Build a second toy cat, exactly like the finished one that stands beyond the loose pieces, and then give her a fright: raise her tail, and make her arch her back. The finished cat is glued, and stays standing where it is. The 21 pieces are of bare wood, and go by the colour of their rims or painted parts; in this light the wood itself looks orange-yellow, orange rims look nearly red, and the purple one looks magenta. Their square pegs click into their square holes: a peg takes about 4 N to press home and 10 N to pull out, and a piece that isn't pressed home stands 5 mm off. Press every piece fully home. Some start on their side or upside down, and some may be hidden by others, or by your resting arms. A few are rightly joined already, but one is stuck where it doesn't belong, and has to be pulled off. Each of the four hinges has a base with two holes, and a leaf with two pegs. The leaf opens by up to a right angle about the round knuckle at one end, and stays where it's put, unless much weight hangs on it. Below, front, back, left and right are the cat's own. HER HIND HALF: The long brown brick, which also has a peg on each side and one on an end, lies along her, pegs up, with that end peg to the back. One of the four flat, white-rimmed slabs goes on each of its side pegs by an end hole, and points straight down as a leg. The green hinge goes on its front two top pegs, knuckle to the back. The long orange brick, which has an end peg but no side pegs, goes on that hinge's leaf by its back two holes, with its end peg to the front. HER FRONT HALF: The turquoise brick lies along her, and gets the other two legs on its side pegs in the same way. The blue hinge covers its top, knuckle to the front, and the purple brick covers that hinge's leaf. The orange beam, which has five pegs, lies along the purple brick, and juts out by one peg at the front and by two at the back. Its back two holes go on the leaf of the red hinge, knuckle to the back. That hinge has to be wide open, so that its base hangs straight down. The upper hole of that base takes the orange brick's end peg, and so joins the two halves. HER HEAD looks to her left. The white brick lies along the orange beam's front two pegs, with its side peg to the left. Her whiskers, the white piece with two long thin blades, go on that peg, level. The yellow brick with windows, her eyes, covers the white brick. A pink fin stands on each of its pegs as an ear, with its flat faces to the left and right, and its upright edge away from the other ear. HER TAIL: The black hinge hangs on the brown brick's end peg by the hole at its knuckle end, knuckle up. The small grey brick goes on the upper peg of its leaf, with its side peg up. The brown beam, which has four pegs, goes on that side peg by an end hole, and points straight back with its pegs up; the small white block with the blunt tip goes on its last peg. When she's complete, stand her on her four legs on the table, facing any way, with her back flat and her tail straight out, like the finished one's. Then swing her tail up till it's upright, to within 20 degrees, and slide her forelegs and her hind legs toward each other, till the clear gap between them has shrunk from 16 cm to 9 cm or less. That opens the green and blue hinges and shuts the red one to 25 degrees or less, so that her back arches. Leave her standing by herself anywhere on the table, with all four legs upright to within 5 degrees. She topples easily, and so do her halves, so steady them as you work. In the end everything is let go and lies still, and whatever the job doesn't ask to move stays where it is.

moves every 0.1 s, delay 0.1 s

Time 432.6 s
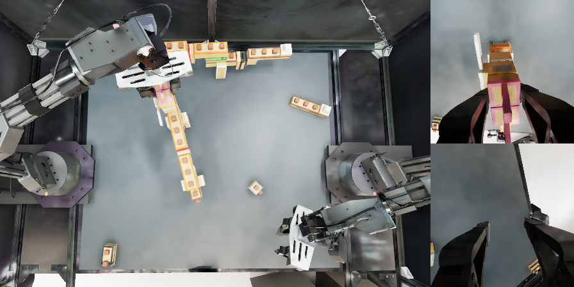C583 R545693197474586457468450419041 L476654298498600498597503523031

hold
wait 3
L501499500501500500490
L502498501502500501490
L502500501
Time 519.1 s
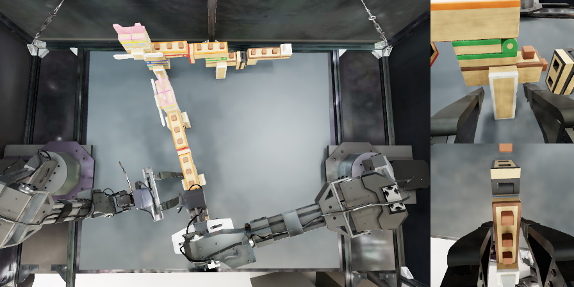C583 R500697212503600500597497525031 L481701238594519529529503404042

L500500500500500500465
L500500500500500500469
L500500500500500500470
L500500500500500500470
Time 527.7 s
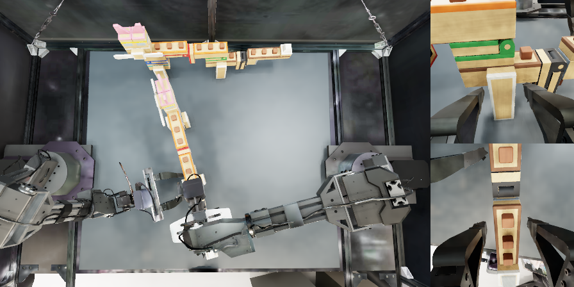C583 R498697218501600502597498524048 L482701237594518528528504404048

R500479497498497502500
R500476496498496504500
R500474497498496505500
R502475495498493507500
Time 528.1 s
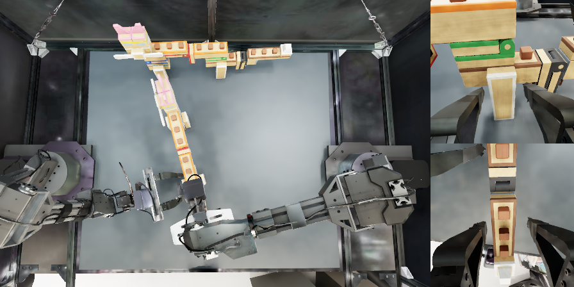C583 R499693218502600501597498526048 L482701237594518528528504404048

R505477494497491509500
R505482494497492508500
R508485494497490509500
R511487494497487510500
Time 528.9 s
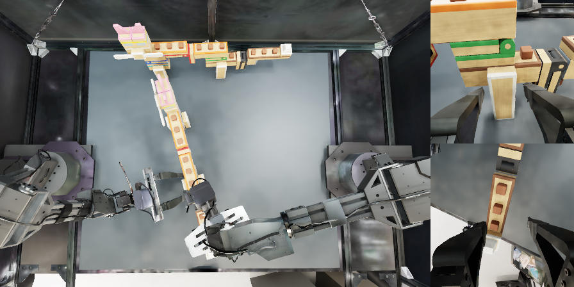C583 R503685215483598493587518545048 L481701237594519528528504404048

R513493495498489510500
R515495496498488511500
R514495497498489511500
R514497496499488513500
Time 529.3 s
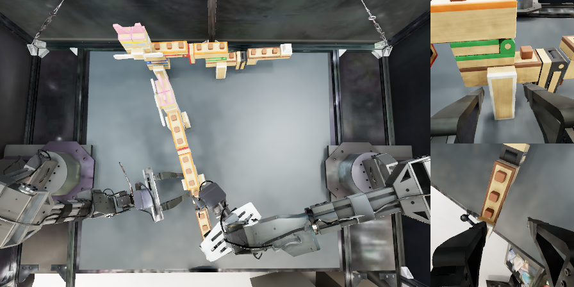C583 R506684214473595488577529556048 L481701237594519528528504404048

R515498495500487514500
R511498496500490511500
R508501494500490512500
R506504495501488514500
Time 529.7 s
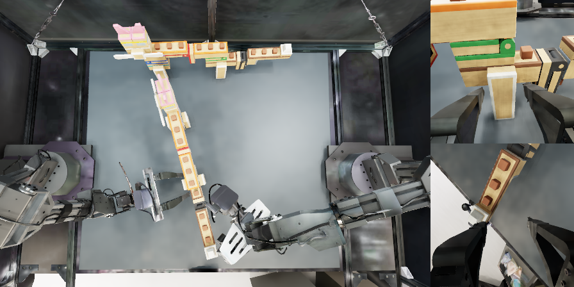C583 R510683213461591483564540565048 L481701237594519528528504404048

R504505493501486517500
R502505492502486517500
R501507492503486518500
R500508492504486518500
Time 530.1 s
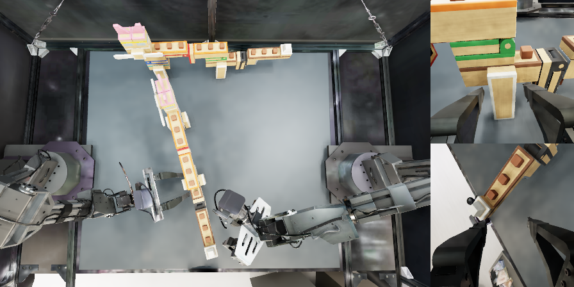C583 R510684211447582477544549575048 L481701237594519528528504404048

R501510492505487518500
R501512493506488517500
R502513493507488517500
R503514494508489517500
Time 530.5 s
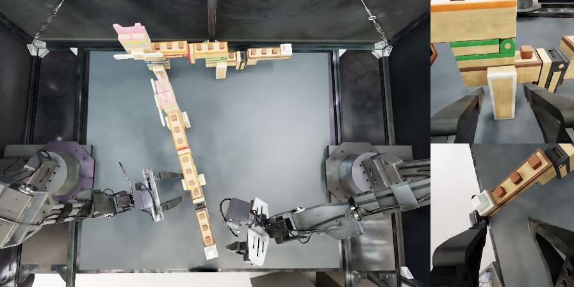C583 R509687208435571473520551584048 L481701237594519528528504404048

R504514498509490517500
R505515499511490518500
R508516501512491517500
R509517504512493516500
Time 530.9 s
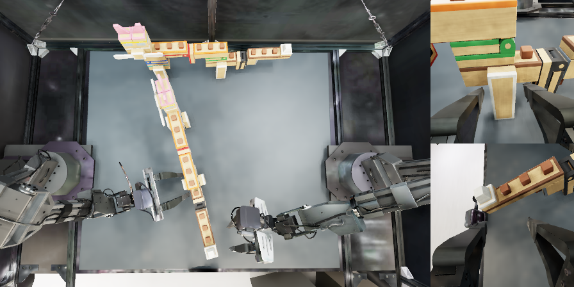C583 R509689208424558471498543590048 L481701237594519528528504404048

R511516507513494515500
R511513509514495515500
R512512510515496515500
R511511511515496514500
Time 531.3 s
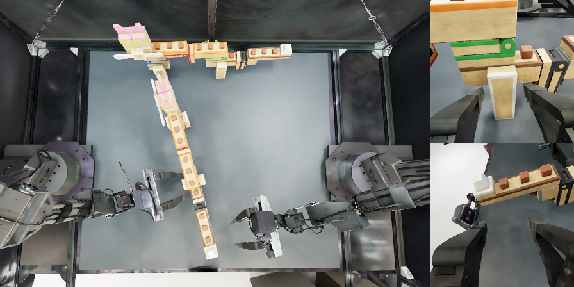C583 R512691210416546473483526595048 L481701237594519528528504404048

R507512510514497512500
R502512508512498511500
R495513503509499507500
R492515500507499504500
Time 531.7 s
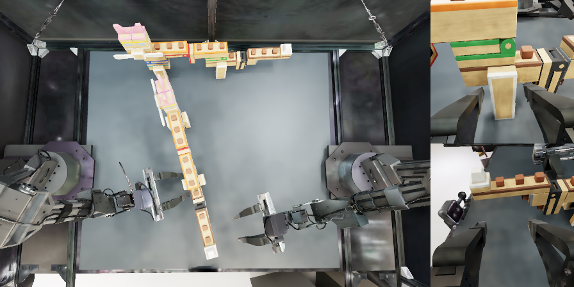C583 R513692212410536476477508597048 L481701237594519528528504404048

R489515499505500502500
R489510498504500502500
R489509498
R489509498
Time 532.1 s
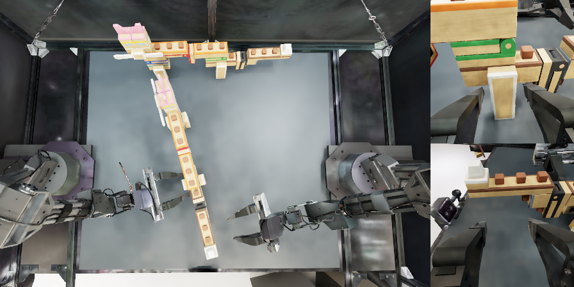C583 R510695212409534477476502597048 L481701237594519529528504404048

R490509497
R490508498
R490507499
R491507499501500501500
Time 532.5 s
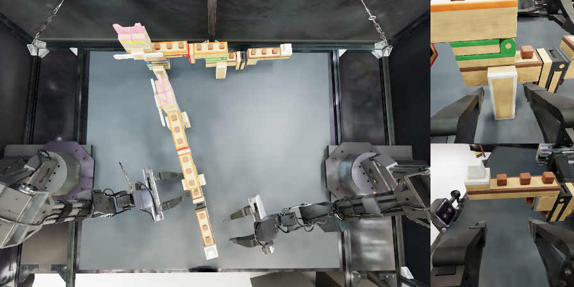C583 R507697210409534477476502597048 L481701237594519529528504404048

R492507501
R493506501
R493505501
R494506501
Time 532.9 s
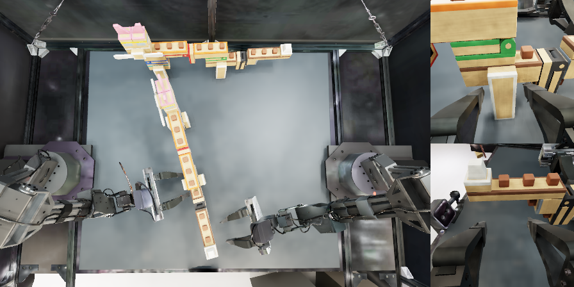C583 R505698209409533476475501597048 L481701237594519529528504404048

R494506502
R494506502
R494506503
R494505503
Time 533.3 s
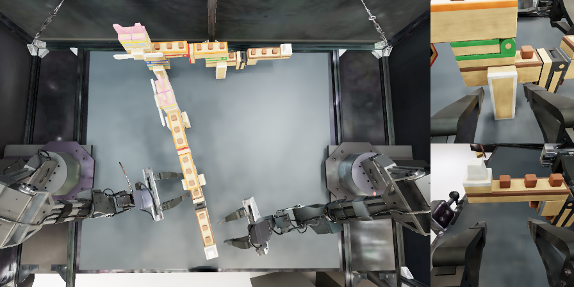C583 R504699209409533476475501597048 L481701237594519529528504404048

R494505502
R495505503
R495505502
R495505503
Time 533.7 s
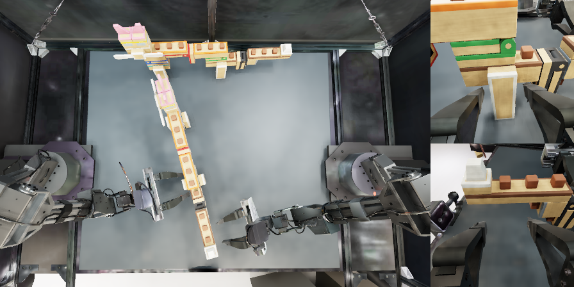C583 R502699208409533476475500597048 L481701237594519529528504404048

R495506502
R495506502
R495505502
R495504502
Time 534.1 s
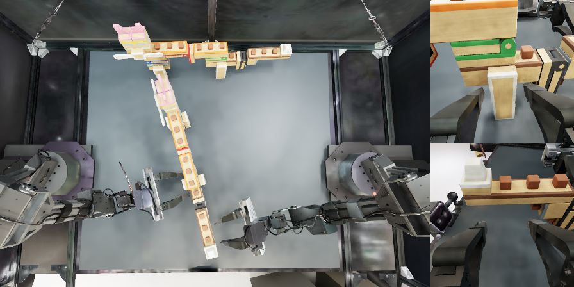C583 R501700208409534476475500597048 L481701237594519529528504404048

R496504503
R497504503
R498504503
R498503503
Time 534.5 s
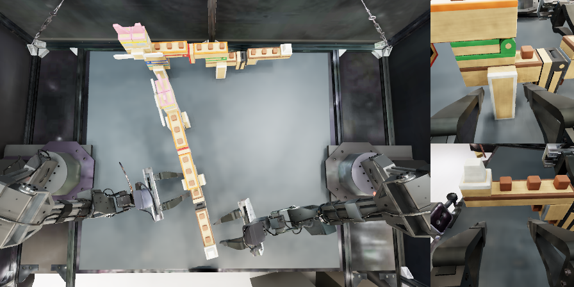C583 R501700208409533476475500597048 L481701237594519529528504404048

R498503503
R499503503
R499502502
hold
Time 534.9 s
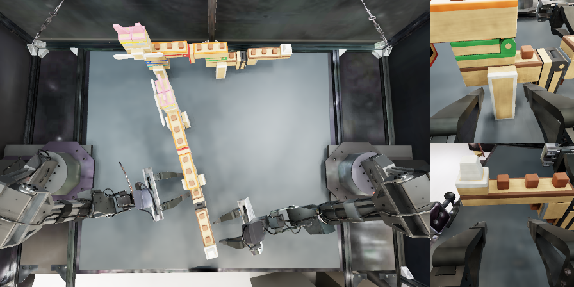C583 R500701209409534477476500597048 L481701237594519529528504404048

hold
hold
R500500500500500500460 L501500500500500500460
R500500500500500500460 L500499500500500500460
R500500500500500500465 L500500501500499500464
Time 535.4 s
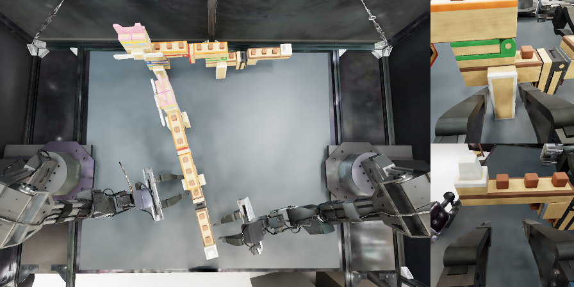C583 R500701209409534477476500597025 L481701237594519529528504404033

R500500500500500500485 L500500500500500500470
L500499499499500499470
L500500500500500499470
hold
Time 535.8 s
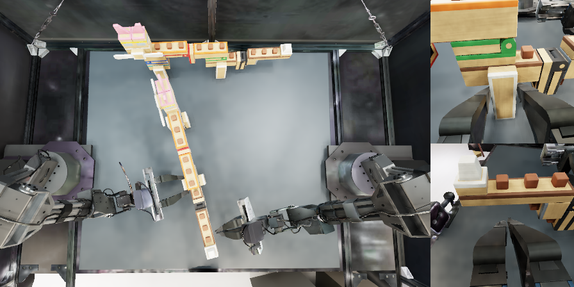C583 R500701209409534477476500597000 L481701237594519529528503404031

R497502499
R494503499
R490504498
R488505498
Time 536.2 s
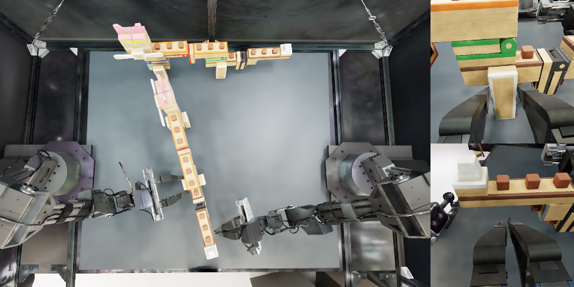C583 R499701208409534477476500597000 L481701237594518529528503404031

R487505497
R487505497
R488504497
R489504497
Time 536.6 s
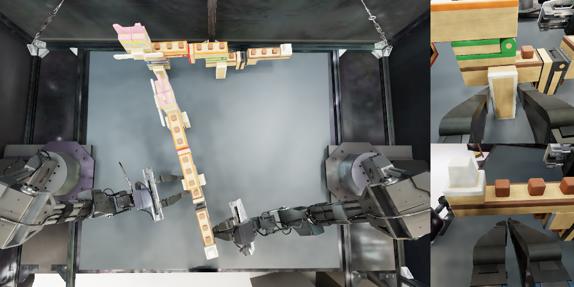C583 R495703208409533477476500597000 L481701238594518529528503404031

R494497499
R497490499
R499486499
R499480498
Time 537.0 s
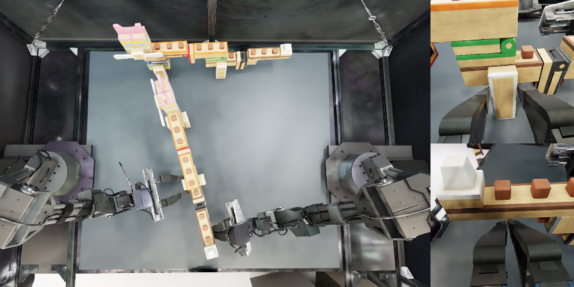C583 R493704207409535477476501597000 L481701238594518529528503404031

R499478498
R499478498
R499477498
R498474499
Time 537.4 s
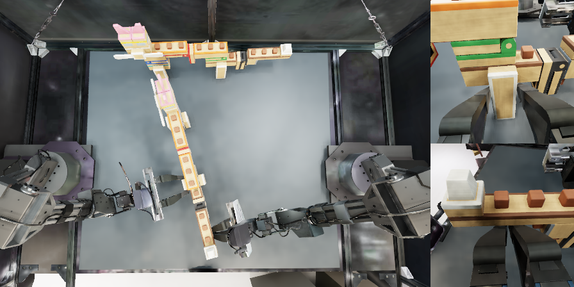C583 R493701207409536478477501597000 L481701237594518529528503404031

R498473499500500503500
R497473500500500503500
R497472501499499503500
R496472503499499503500
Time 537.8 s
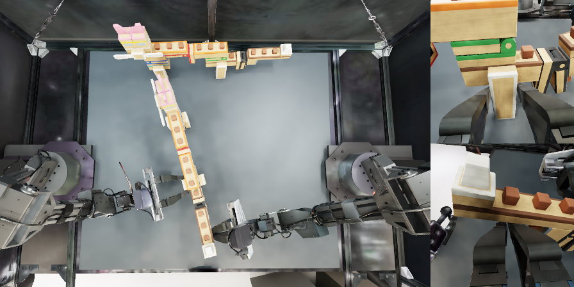C583 R493696208409536478477500597000 L481701237594518528528503404031

R495472505499500503500
R496472506499500503500
R495473507499500503500
R494473508499500503500
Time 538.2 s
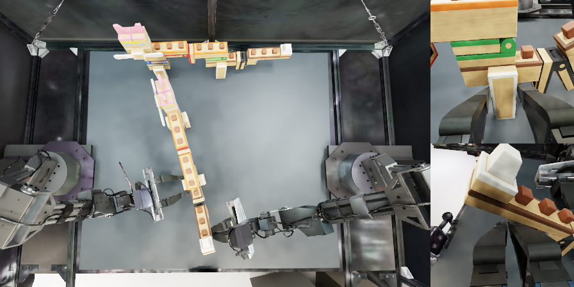C583 R493691210410536477476500597000 L481701237594518528528503404031

R495478506499500503500
R495479506499500503500
R495479507499500503500
R495480508499501503500
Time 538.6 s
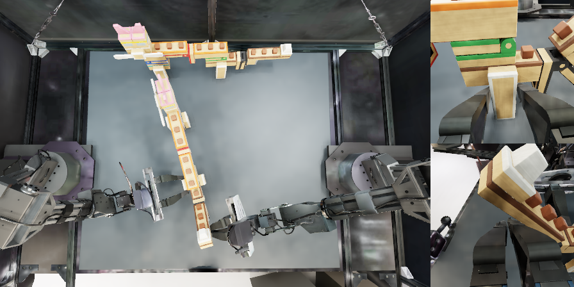C583 R492687212410536477475500597000 L481701237594518528528503404031

R495480508499501503500
R495481507499500503500
R495482508
R495483508
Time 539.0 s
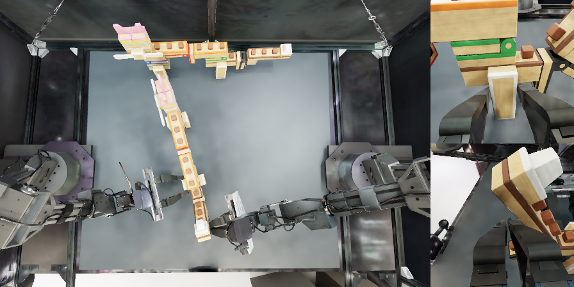C583 R491684214409536477475500597000 L481701237594518528528503404031

R496484508
R496485507
R496485507
R496486506
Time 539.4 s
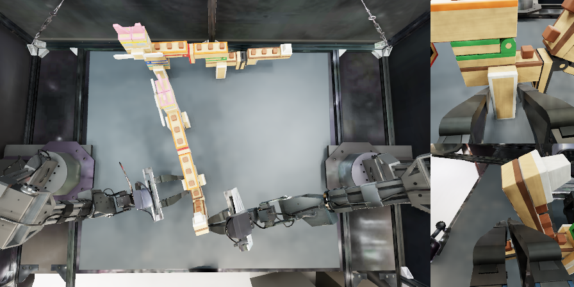C583 R490683217409535477475500597000 L481701237594518528528503404031

R496486506
R496487506
R497487505
R497487505
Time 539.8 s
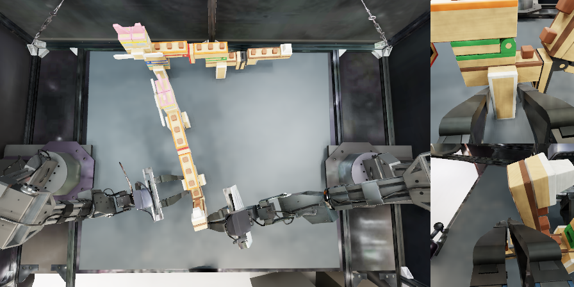C583 R490682218409535477475500597000 L481701237594518528528503404031

R497488505
R496488505
R496488505
R496488506
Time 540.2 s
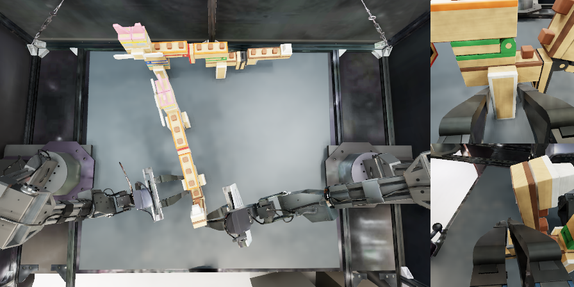C583 R490681219409535477475500597000 L481701237594518528528503404031

R497488506
R497489506
R497489504
R497489504
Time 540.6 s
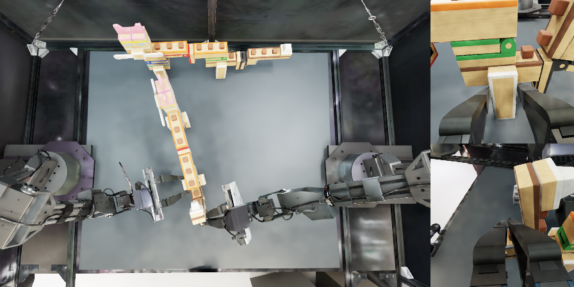C583 R489681220409535477475500597000 L481701237594518528528503404031

R497488504
R497488506
R497488505
R497489504
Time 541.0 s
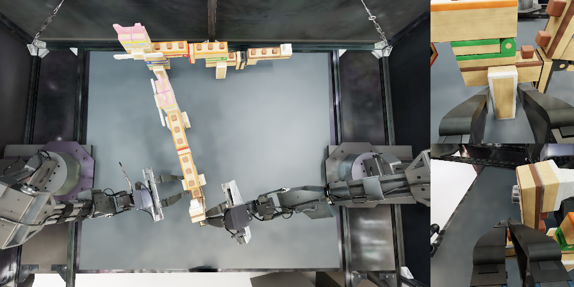C583 R489680221409535477475500597000 L481701237594518528528503404031

R498490502
R498490502
R498490502
R498490502
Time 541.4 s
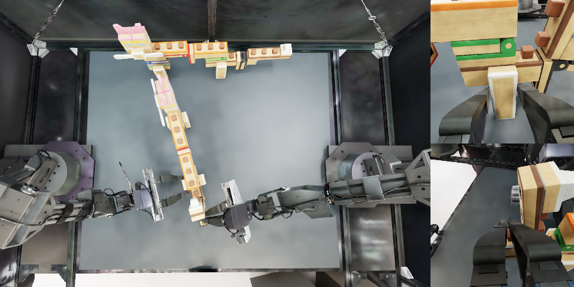C583 R489680221409535477475500597000 L481701237594518528528503404031

R498493501
R499496501
R500498501
R500498500
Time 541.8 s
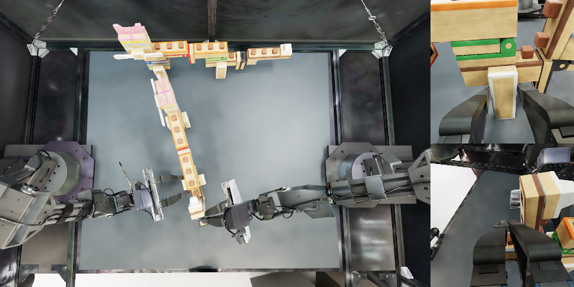C583 R488678222409534477476500597000 L481701237594518528528503404031

hold
hold
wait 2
R504500497500500500540
R508500494500500500540
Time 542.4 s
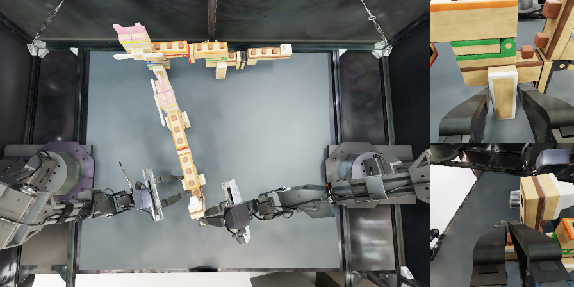C583 R488677222408533477476500597005 L481701237594518528528503404031

R514499493500499500538
R518500495500499499519
R519500500501500499506
R518500502
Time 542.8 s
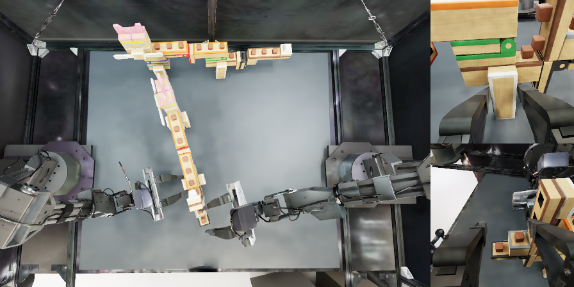C583 R492675221408532478477501597048 L481701238594518529529503404031

R519500502
R517503500
R511503505501499500500
R505503509501500501500
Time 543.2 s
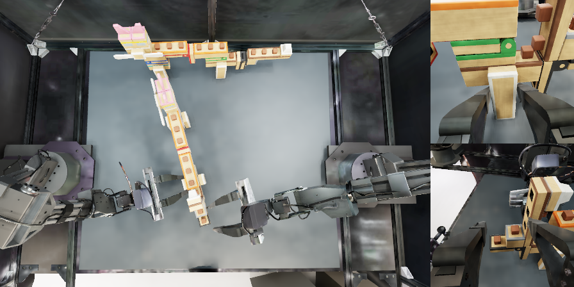C583 R496672223407531478477500597049 L481701238594518529529503404031

R502502513502501502500
R501502516502502502500
R501501515501502502500
R501503510
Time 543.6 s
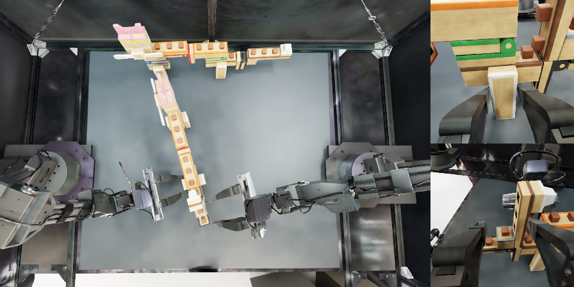C583 R496670228406527480479498598049 L481701238594518529529503404031

R502503510501500501500
R502503512502500502500
R502502514502501503500
R502501514501501503500
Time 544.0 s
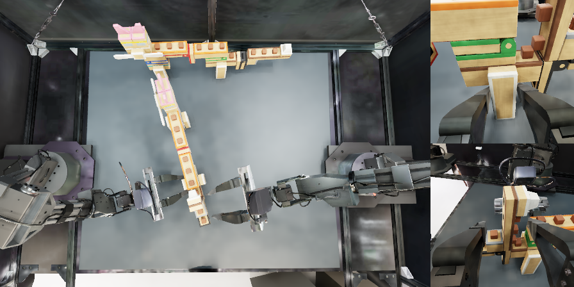C583 R495668232405524482481496598049 L481701238594518529529503404031

R502502514501501502500
R502502515501501502500
R502504510
R503504510501501501500
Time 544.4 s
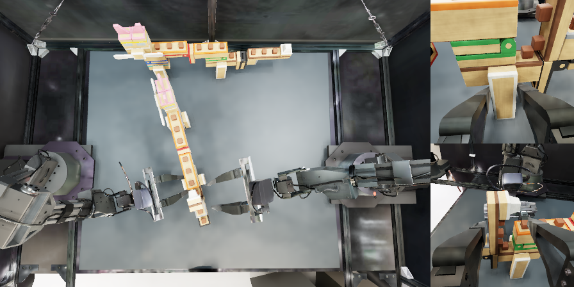C583 R495666238403519484483494598049 L481701238594518529529503404031

R503503511501501502500
R503504514501501502500
R503503515501501502500
R503504515501501502500
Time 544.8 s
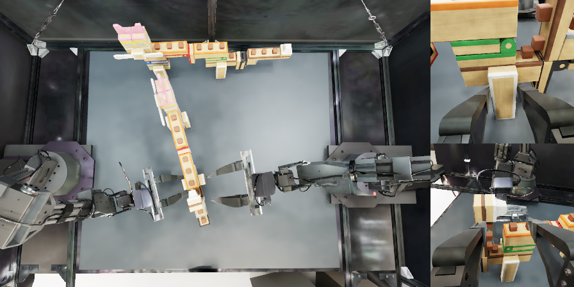C583 R495664243402515486485493599049 L481701238594518529529503404031

R503504514501500502500
R503504513501500501500
R501509513
R499513512501500499500
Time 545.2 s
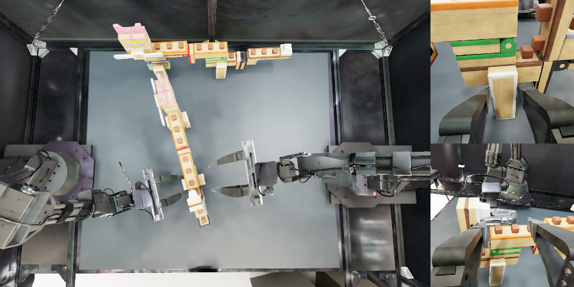C583 R495662249401511488487491599049 L481701238594518529529503404031

R498515512
R497518512500500499500
R496517513
R495516513
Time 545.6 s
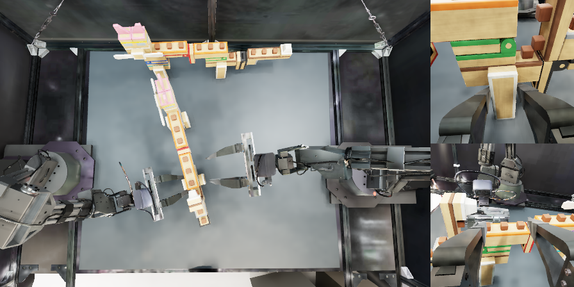C583 R494664254401510489488489599049 L481701238594518529529503404031

R495515514500500499500
R496513509
R497513509
R498515510
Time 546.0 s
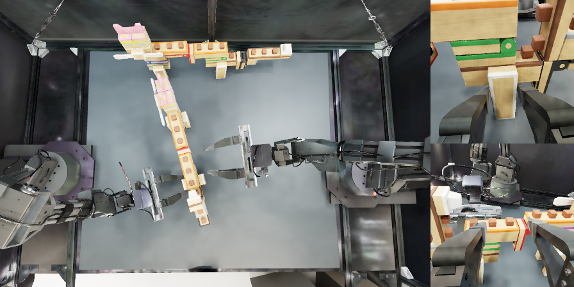C583 R493666259401509490489488599049 L481701238594518529529503404031

R498516512
R498517513
R498517512499499499500
R498516513
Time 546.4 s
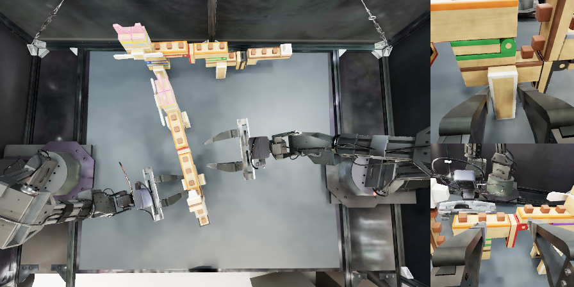C583 R492669264401509489488488599049 L481701238594518529529503404031

R498516512
R499515509
R499515509498499499500
R499515509497499499500
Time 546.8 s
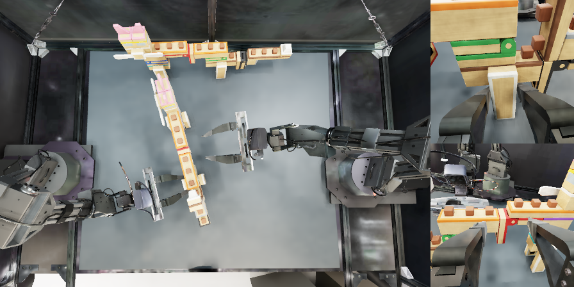C583 R492672269401508489488488599049 L481701238594518529529503404031

R500516512497499499500
R501517512498499499500
R500517511498498499500
R501518512497498498500
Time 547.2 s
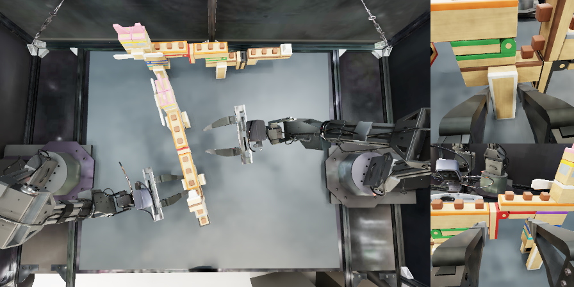C583 R492675273401507488488490599049 L481701238594518529529503404031

R501517511497499498500
R501515508
R498515506498498499500
R497516507498497499500
